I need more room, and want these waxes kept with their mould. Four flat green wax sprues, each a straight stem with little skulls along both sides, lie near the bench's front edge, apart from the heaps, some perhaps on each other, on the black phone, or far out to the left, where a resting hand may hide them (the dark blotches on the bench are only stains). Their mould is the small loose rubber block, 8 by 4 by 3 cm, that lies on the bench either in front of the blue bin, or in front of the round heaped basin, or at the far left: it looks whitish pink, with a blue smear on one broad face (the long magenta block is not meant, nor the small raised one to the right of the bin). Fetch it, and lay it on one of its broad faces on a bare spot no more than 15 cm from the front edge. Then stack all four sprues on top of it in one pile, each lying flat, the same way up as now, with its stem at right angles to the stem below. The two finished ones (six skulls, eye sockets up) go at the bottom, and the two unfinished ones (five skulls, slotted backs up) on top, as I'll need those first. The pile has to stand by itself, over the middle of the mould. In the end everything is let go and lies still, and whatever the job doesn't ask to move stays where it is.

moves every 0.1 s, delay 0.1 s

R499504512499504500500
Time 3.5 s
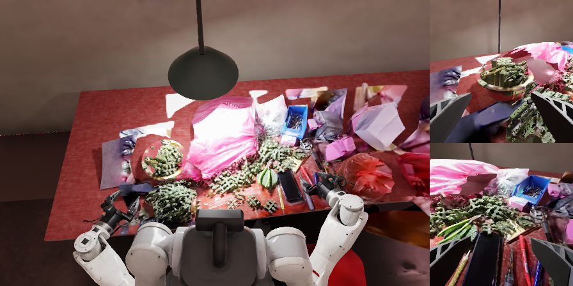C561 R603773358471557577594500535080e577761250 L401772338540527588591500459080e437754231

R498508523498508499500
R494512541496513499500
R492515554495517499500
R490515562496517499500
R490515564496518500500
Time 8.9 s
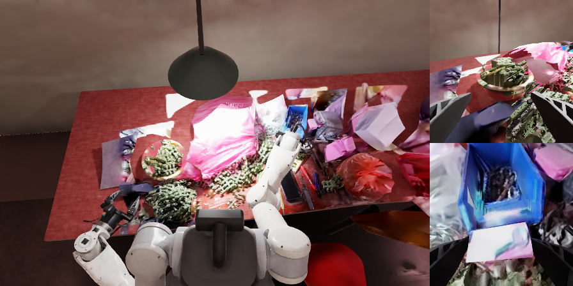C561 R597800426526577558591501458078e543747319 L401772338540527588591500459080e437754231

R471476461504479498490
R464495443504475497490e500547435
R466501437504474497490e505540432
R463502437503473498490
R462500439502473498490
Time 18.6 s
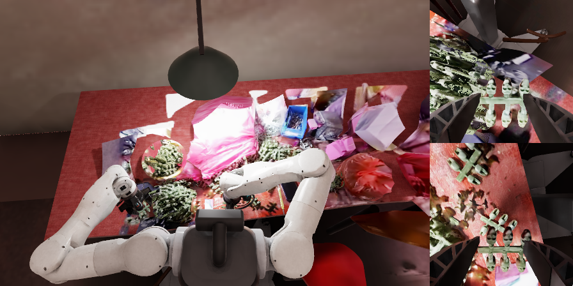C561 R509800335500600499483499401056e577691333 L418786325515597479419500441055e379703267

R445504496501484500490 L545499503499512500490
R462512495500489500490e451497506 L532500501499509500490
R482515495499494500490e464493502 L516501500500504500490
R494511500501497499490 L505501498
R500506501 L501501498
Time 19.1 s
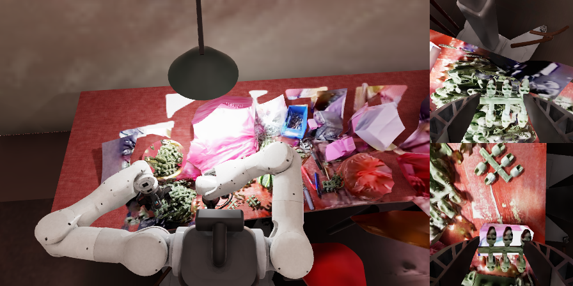C561 R489803334499600499503499400056e552689339 L435785327512597478411500454055e379697283

R500503500e495498500
R500502499e496497500
hold
hold
hold
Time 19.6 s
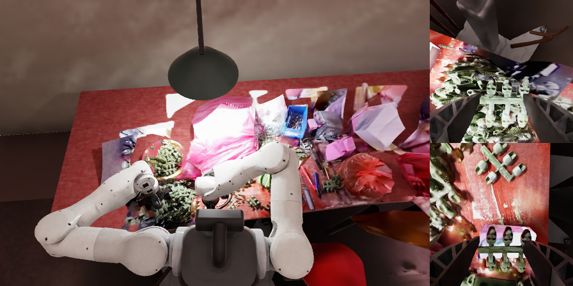C561 R489804334500600500504500400056e550689339 L435785326512597478411500453055e379697283

hold
R501502499
R501504498
R500503498500500500522e491493499
R500502498500500500522e491492499
R500499501501499500515
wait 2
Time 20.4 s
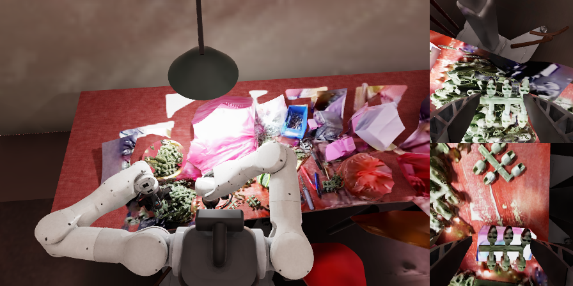C561 R489805334500600500503500400076e548687339 L435785326512597478412500453055e379697283

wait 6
R501488500
R503476501500499500500
R524478506500491500500e511464492 L514500502500504500490
R546487511501484500500e519460489 L529500503500507500490
R562496516502481499500 L549501504499512500490
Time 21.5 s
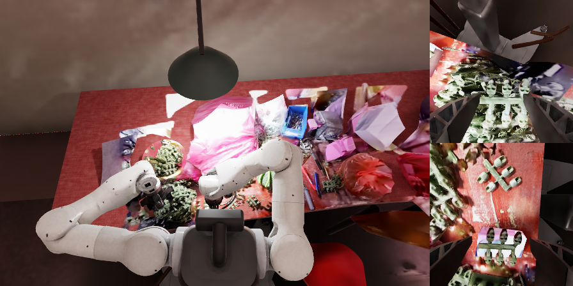C561 R495799334499600498514499401076e551679337 L439785327512597477410501456055e381695289

R562502516501480500500 L562501506499516500490e535470580
R564508514501480499500 L568502508500518501490e550471585
R563510513501480500500 L566503510501518502490
R558511511500482500500 L566513509501517500490
R553510511500484499500 L564523508500516500490
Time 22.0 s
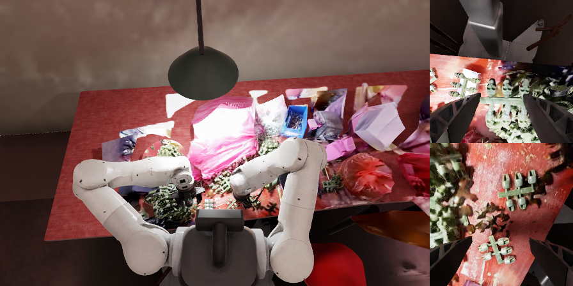C561 R527803339499600500550500414076e562669332 L471787330505597475402500482055e402686323

R539508509501488499500 L548528505500512500490e564502540
R528506507501492500500 L534529503500508500490e553500526
R512503504500496501500 L511523504501503502490
R504500503 L503516502
L499508502e510495503
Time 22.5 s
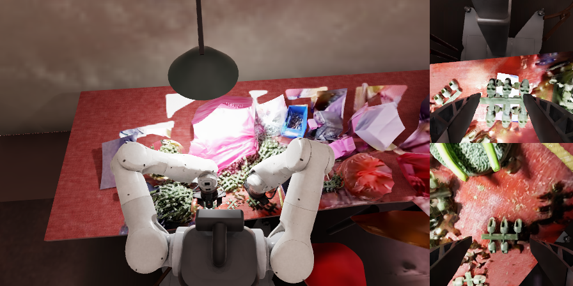C561 R542806342500600499564500423076e566668331 L489799331501597474400500497055e426688339

L500503501e509492502
L498499504
L499499503
L500499502
L500500502
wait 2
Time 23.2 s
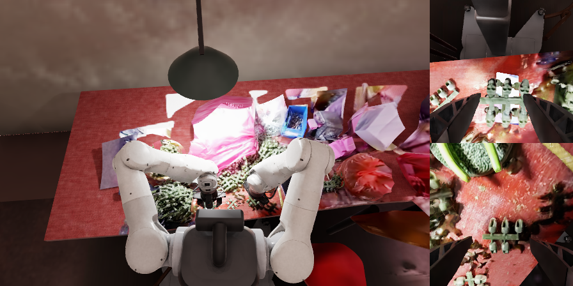C561 R542806342500600500564500423076e566668331 L489800331501597474400500497055e428687339

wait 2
R500510499 L500502501
R500520499500501500500 L499504501
R500521496 L499503500499500500523e512489502
R500516496 L500502499499500500523e515485502
R500508497500500499469 L498500503501501501516
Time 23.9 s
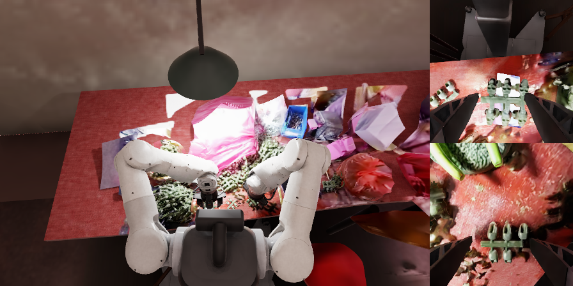C561 R542812342500600500563500423076e566672333 L489801331502596473400501496067e430685340

R500504498500500499469 L498500501
R499501498500500500481
R499501498500500500488
R499501498500500500488
R500501498499500500488
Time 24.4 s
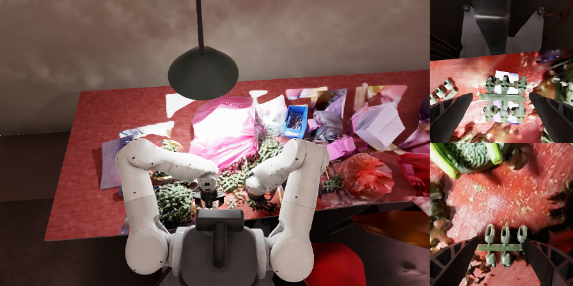C561 R542813342500600501563500422058e565674334 L489801332501597474400500497076e432683340

R500501498
R500501498
R500501498
R500501498
R500501498
R500501498
R500501498
R500501498
R497489498500501500490 L499488500
R494478499500502500490 L497477501500498500500
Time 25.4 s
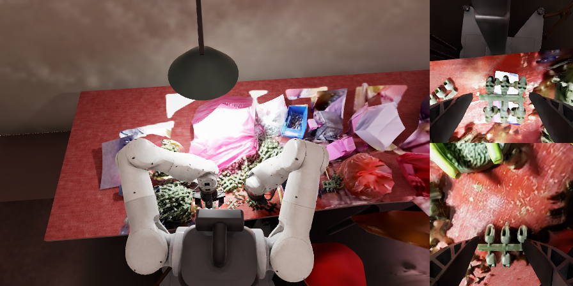C561 R541813342500600500563500422058e565673334 L489801331501597474400500497076e431682339

R473472498501509500490 L479470503499490500500
R454472496501516500490 L461468503499484499500e454473473
R442474490500518500490 L448474504498479500500e443480463
R442476489501518500490 L444481504498476500500
R441479488501518500490 L440490503497474499500
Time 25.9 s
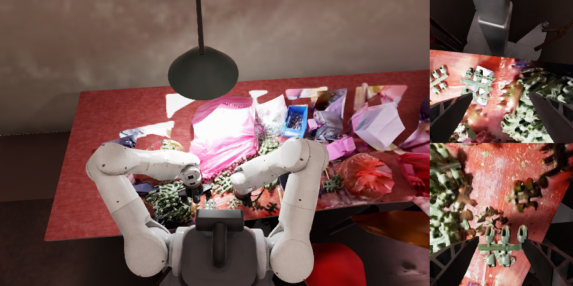C561 R522800339501600500541500409058e562668332 L472788333508596472404500473076e413674327

R441482486499519500490 L439494502497474499500
R440488487499519501490 L443496502498476499500
R441493487500518501490 L449496503499478498500
R457504488499513500490e462510504 L461497503499483498500
R471512490499507500490e462504501 L472498504499488499500
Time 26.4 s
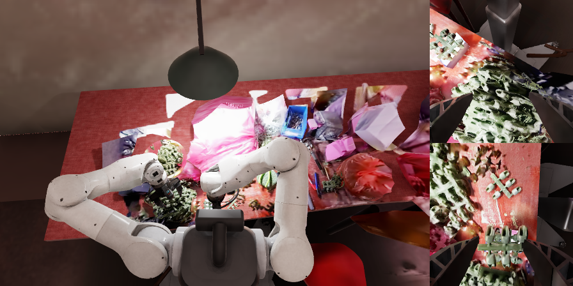C561 R492792334499600500507500400057e552673336 L445785334521594474423500437076e389677303

R488513498501503498490 L486499503500494500500e490512484
R496512499 L495499502e495508493
R501508499
R501503499e494497498
Re495495498
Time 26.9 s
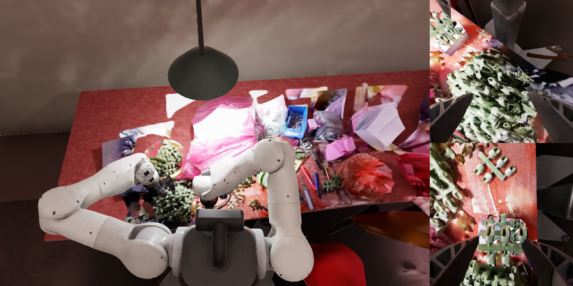C561 R487797332500600500502500400057e543676336 L439785335524594476428501431076e384681296

R501500502
hold
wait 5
R502502501
R503504501
R501504500500500500520
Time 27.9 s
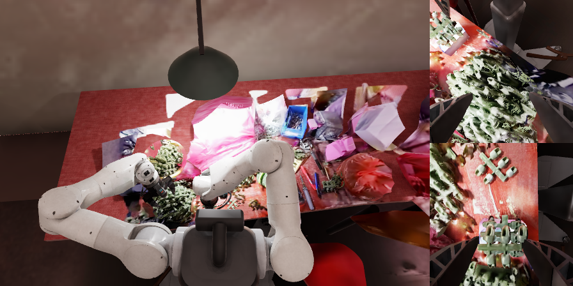C561 R488798333501600500503500400057e541675336 L439785335524594476428500431076e384681296

R500502499500500501520e496498499
R500501499500500501514e497497498
hold
hold
hold
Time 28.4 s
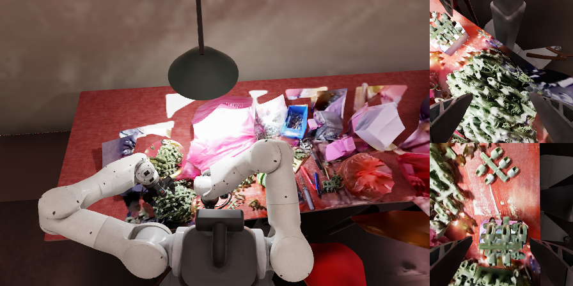C561 R488798333500600501503501400076e541674335 L439784335524594476428500431076e384681296

hold
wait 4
R502488501500501500500
R503476501500503500500
R516478506501514500500
R529488509501525500500e526484495
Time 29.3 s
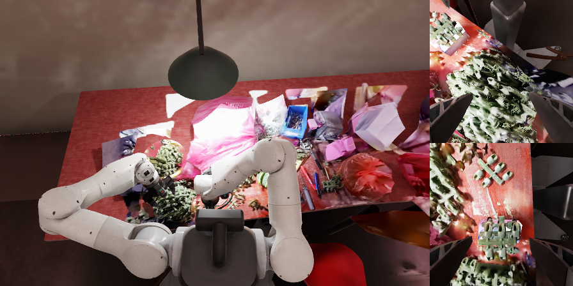C561 R490793332500600500497500400076e544671334 L439784335524594476428500431076e384681296

R539503509500531500500e530494498
R542512510501533500500
R540525506500531500500
R537534504499529500500
R529530501499522500500
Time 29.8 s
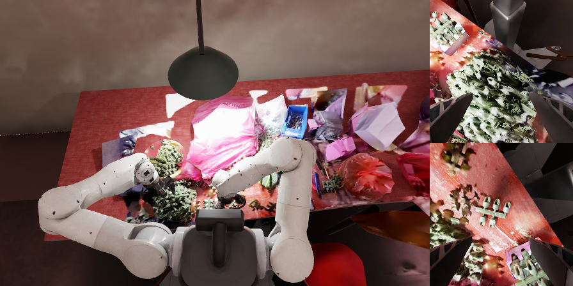C561 R508799337500600501446501416076e556671334 L439784335524594476428500431076e384681296

R521523501499515500500e520522504
R509512500499508500500e514514502
R503505499499503500500
hold
hold
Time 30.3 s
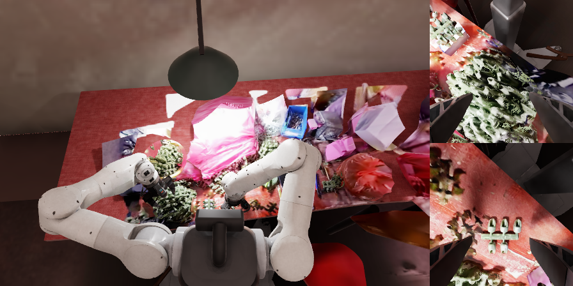C561 R515806337500600500432500427076e562678336 L439784335524594476428500431076e384681296

hold
R500509501
R501518501500501501500
R502519499
R501515498
R500508498500501499469
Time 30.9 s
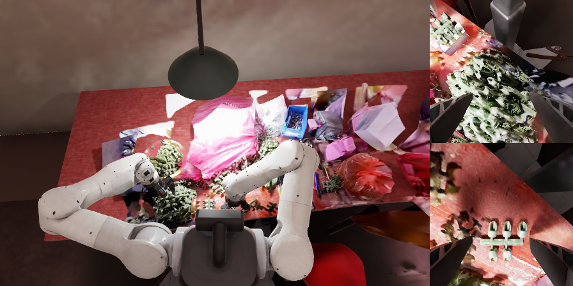C561 R515812337499600500431500428076e562682337 L439784335524594476428500431076e384681296

R500503498500501499469
R500500499500500500482
R500500500500500500488
R500500500500500500488
R500500500500500500488
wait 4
R498487500500501500490
R497474499500503500490
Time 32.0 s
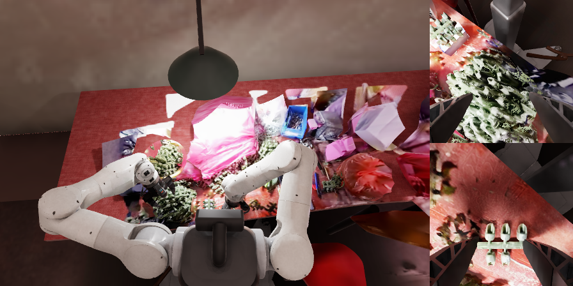C561 R515812337500600500430500428058e561683337 L439784335524594476428500431076e384681296

R485457501501512500490
R475447500501521500490
R465455500502526501490e498484495
R464469499502528500490e492497500
R461485494500530500490
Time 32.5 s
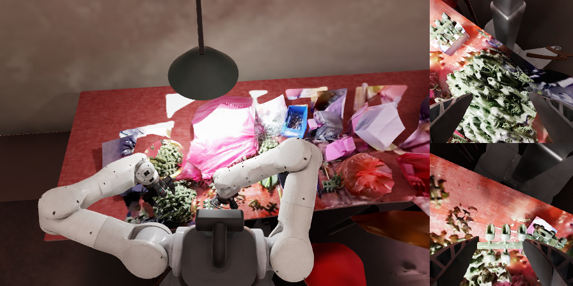C561 R504792336501600501410501456058e561673335 L439784335524594476428500431076e384681296

R459495494499531500490
R468506493499523500490
R478513494500515500490
R490515495499507500490e492520505
R496514496e498517504
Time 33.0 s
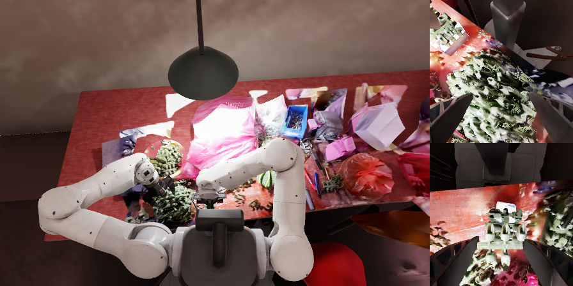C561 R489792334501600501400501497058e551679337 L439784335524594476428500431076e384681296

R499508498
R500503499
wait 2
R499502500
R499505500
R499504500500500500520
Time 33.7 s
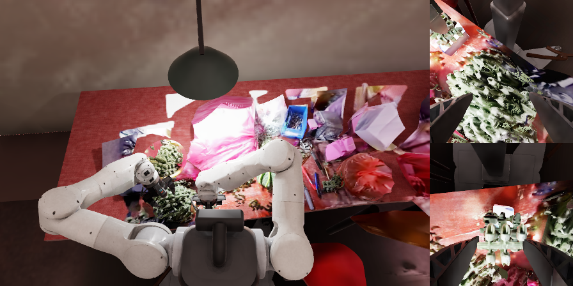C561 R488795334500600500400500498058e551683338 L439784335524594476428500431076e384681296

R500502499500500500520
R500500500500500500514
hold
hold
hold
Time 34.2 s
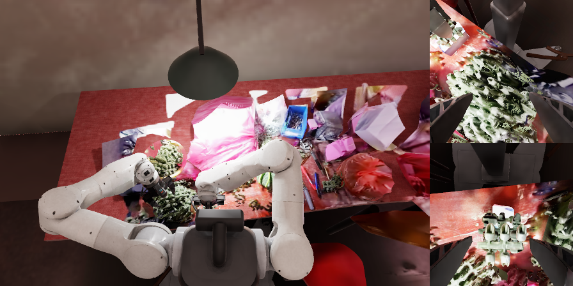C561 R488796334500600500400500498076e551683338 L439784335524594476428500431076e384681296

hold
R501491500
R501481500
R507471502
R514467504
R516472505
R513480505e523491494
